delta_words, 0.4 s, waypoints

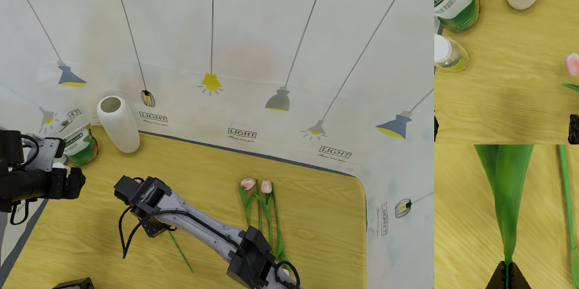R -134 818 200, -1 100 2, 81 0 59, 4. L -356 625 257, 3 89 46, 100 -1 -6, 94. Camera 895, 2 87 50, 100 -2 0

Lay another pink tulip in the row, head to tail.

R left 3 up 13 away 3 tipaway 1 tipleft 2 close 4 L away 1 tipaway 0
